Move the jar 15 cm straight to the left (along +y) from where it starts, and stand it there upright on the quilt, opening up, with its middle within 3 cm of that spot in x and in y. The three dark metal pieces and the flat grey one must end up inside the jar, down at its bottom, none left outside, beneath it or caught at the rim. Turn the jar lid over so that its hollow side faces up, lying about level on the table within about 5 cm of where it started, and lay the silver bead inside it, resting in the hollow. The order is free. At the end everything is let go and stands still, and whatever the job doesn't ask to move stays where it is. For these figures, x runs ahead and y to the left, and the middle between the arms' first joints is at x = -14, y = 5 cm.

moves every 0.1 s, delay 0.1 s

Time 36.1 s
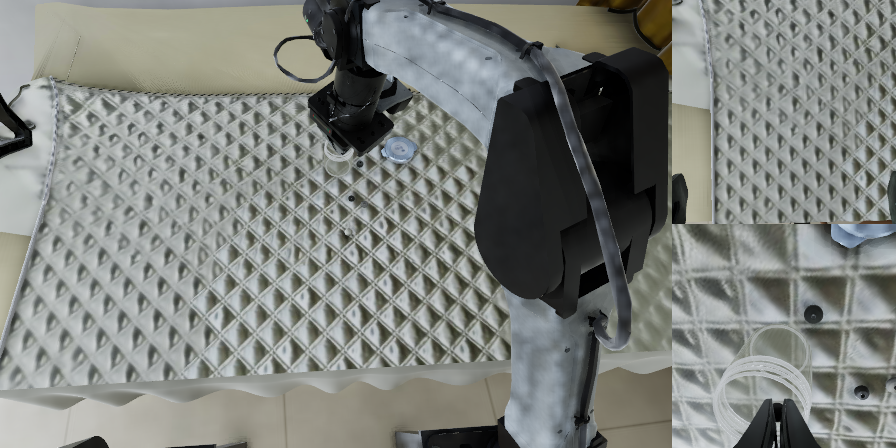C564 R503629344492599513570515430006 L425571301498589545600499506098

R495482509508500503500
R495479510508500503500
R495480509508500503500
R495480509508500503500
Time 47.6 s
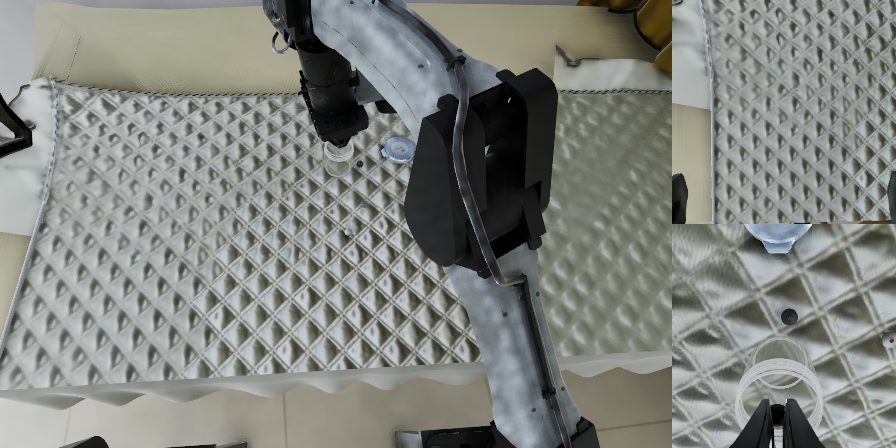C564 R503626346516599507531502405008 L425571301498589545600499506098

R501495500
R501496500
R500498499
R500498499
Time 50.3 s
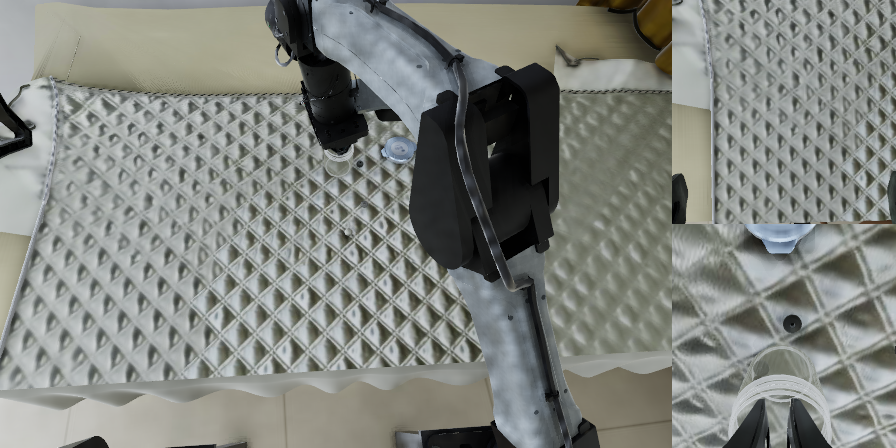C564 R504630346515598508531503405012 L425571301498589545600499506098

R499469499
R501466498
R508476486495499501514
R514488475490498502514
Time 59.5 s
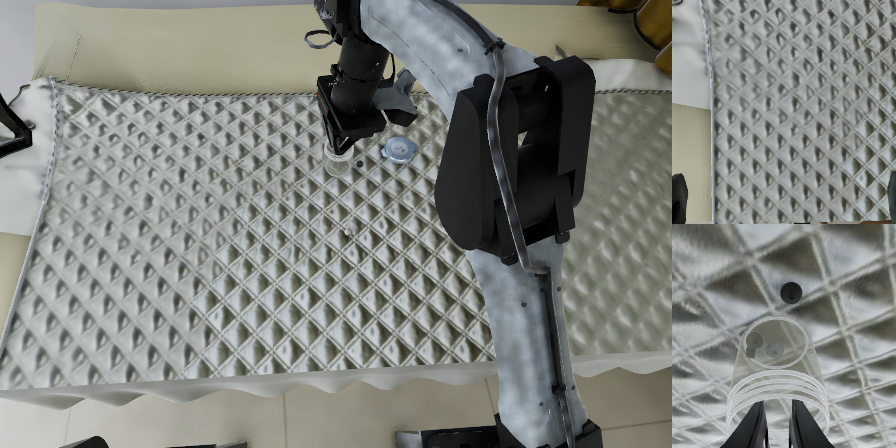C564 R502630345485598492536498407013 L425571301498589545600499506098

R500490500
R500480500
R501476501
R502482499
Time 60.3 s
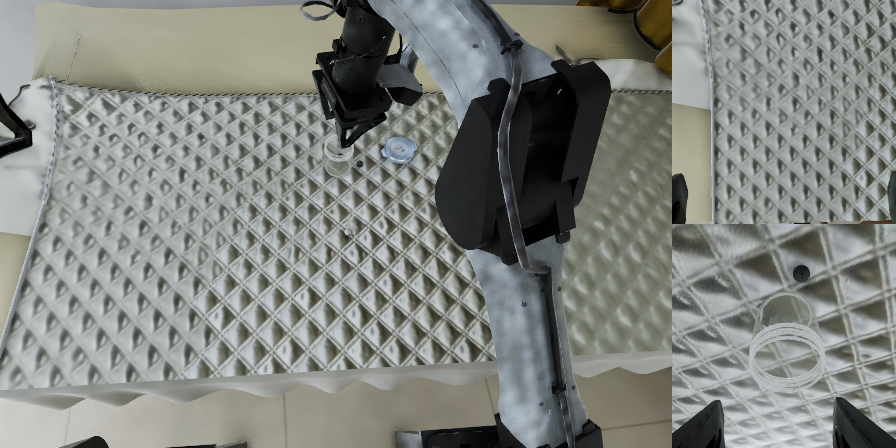C564 R502622346484598494542502409056 L425571301498589545600499506098

R499500502510475499508
R498494506512474500500
R497495506513473499500
R497499505512473498500
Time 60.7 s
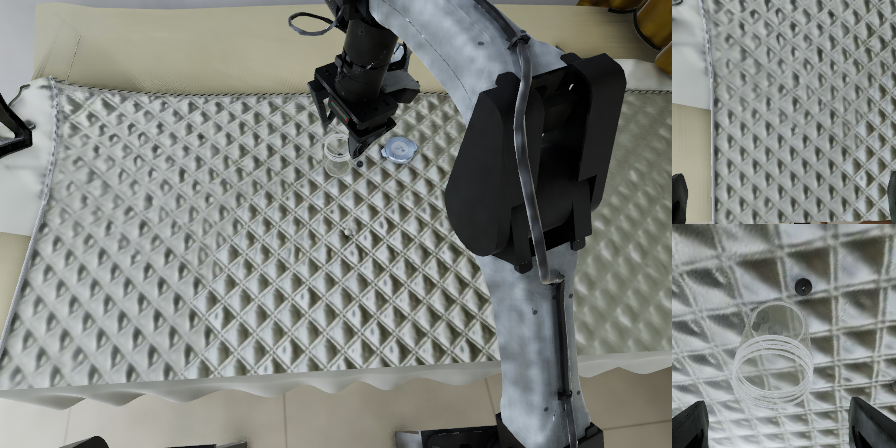C564 R503622345484599497564508423067 L425571301498589545600499506098

R497502504511473497500
R496501505511473497500
R496500506511473497500
R497499505511473497500
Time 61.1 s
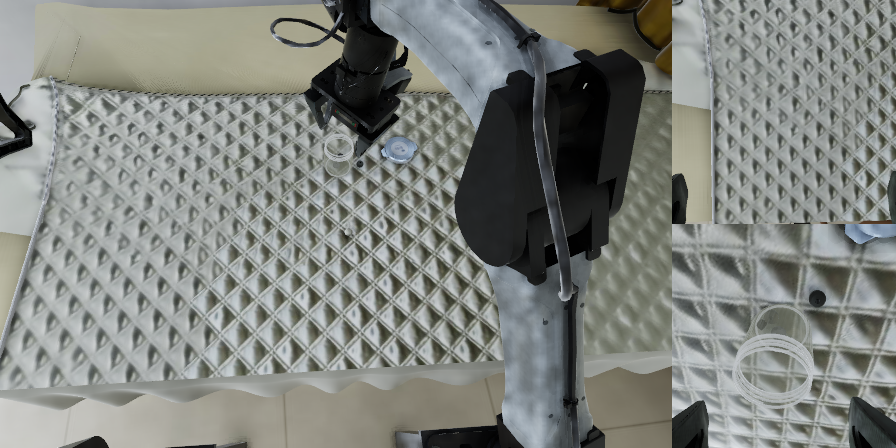C564 R503623344486599500579512440067 L425571301498589545600499506098

R497499505512473497500
R497499505512473497500
R496499506512473497500
R495498507512473497500
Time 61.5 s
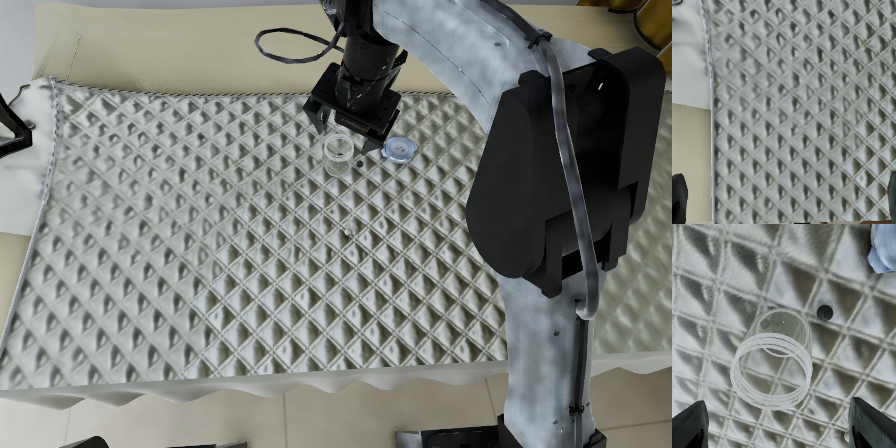C564 R504623344487599506593515465067 L425571301498589545600499506098

R495499507512473496500
R495499506512473495500
R495499506512473495500
R495499506512473495500
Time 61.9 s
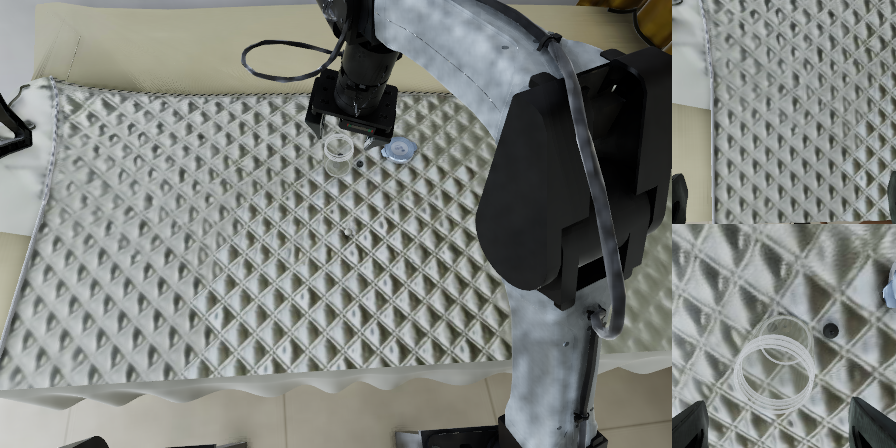C564 R504623344487599510598514488067 L425571301498589545600499506098

R496498507512473495500
R496498508512473495500
R495498508512473495500
R494498507512473494500
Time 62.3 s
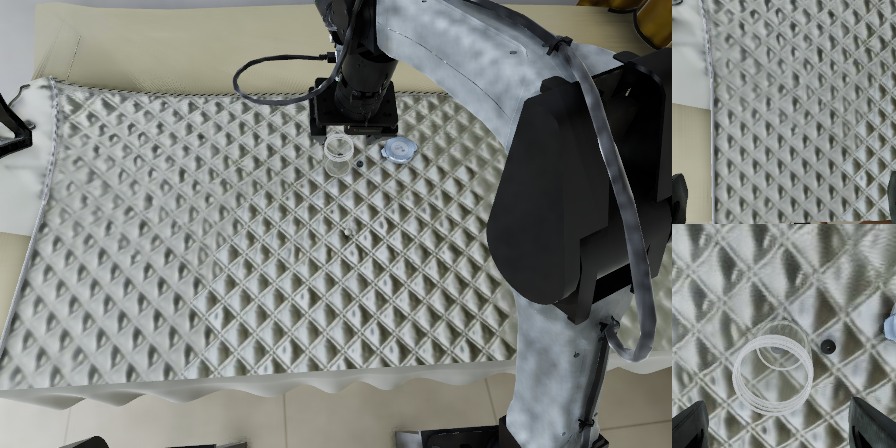C564 R504623344488598515599510514067 L425571301498589545600499506098

R494498507512473494500
R494498507512474494500
R494507507510481496500
R494514507507488498500
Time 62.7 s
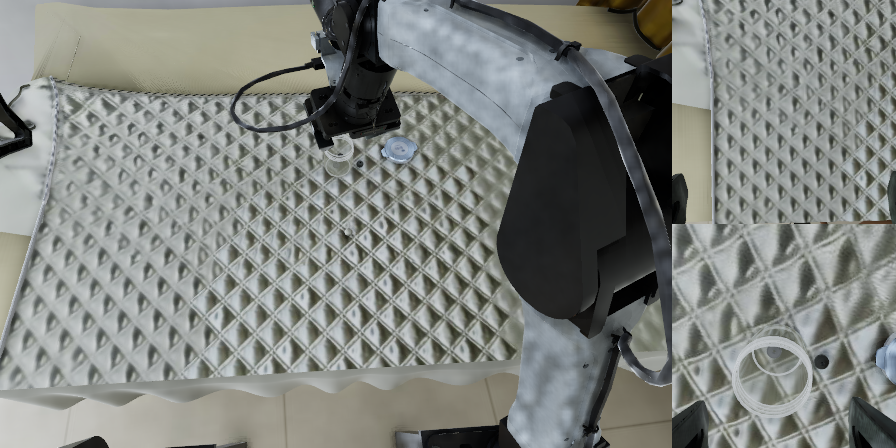C564 R504623344488597520592503540067 L425571301498589545600499506098

R494516507505493499500
R493515508504496500500
R493514508504498500500
R494515507503499500500
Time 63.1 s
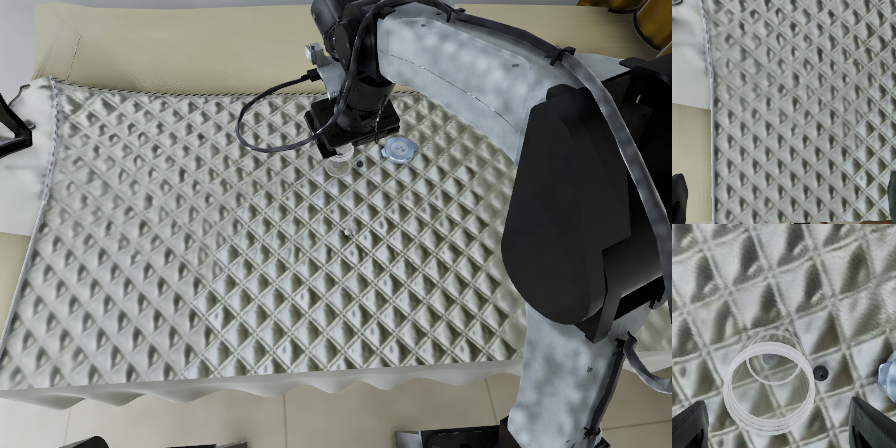C564 R504627344488597522590501544067 L425571301498589545600499506098

R494516506
R494514505
R494515505
R495517504
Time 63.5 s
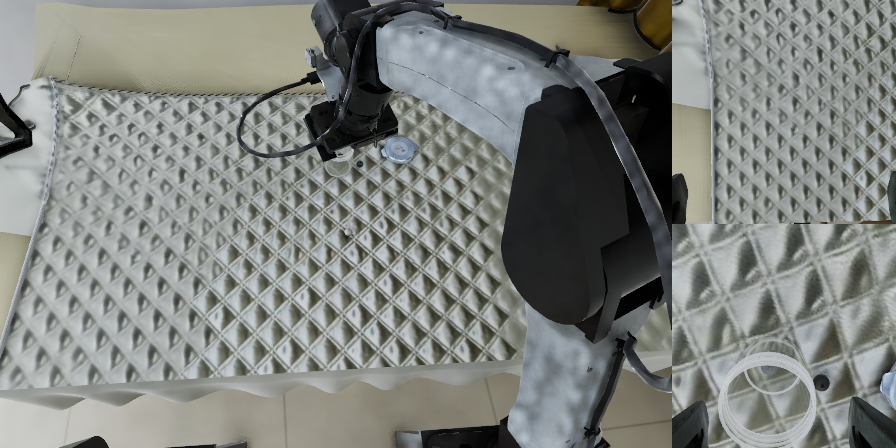C564 R504628345488596523590501544067 L425571301498589545600499506098

R495517503
R495516503
R495515503
R495514503
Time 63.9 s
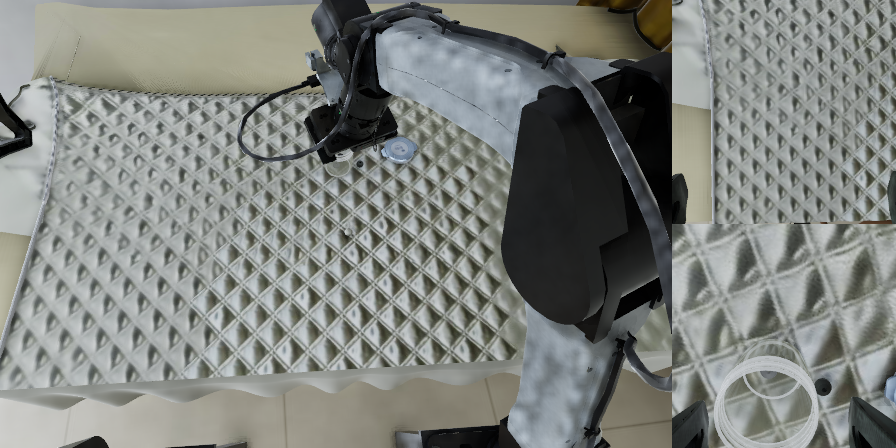C564 R504630345487596524590501544067 L425571301498589545600499506098

R495514503
R495514502
R496514502
R496514501
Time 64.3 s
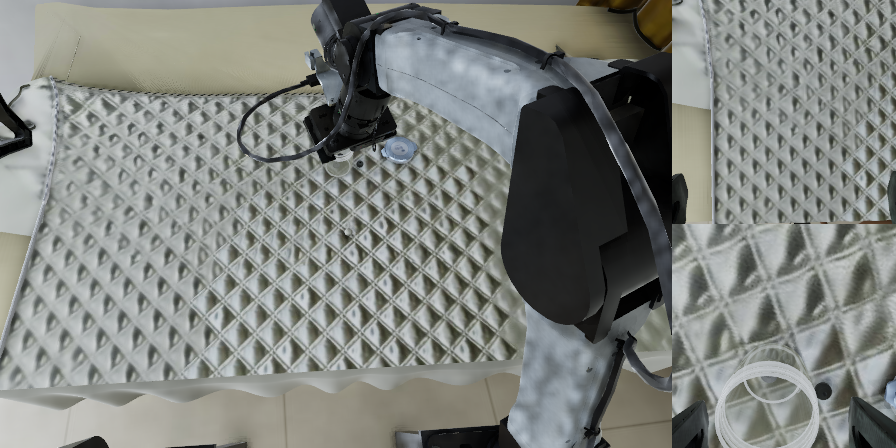C564 R503630346487596525589500545067 L425571301498589545600499506098

R498513500
R499508500
R500502501
hold
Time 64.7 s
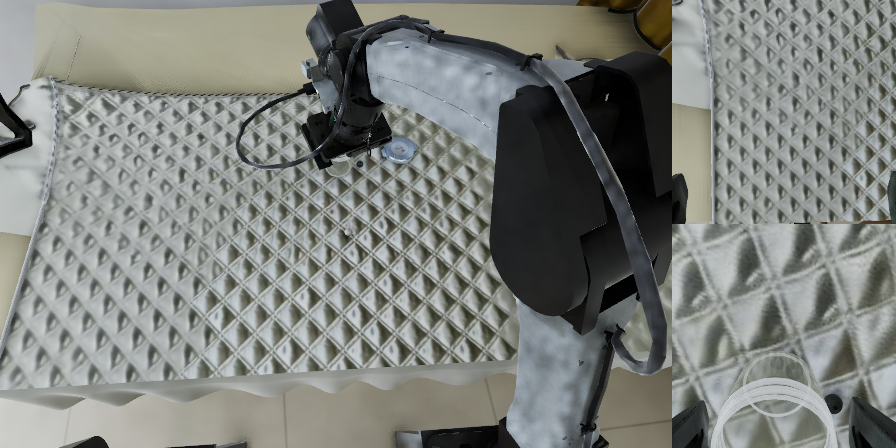C564 R502634346488596524589500545067 L425571301498589545600499506098

R500498501
R500498501
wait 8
R500499500500500500472
R500498500501500500472
R500498500501500500486
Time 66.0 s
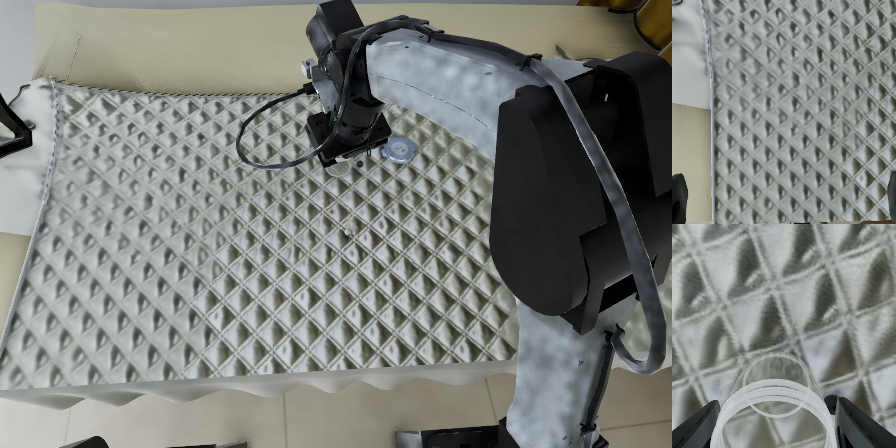C564 R502634346488596524589500545045 L425571301498589545600499506098

R500499500500500500495
R500499500500500500495
R500499500500500500495
R500495500500500500505
R500491500
R491483499
R483477499
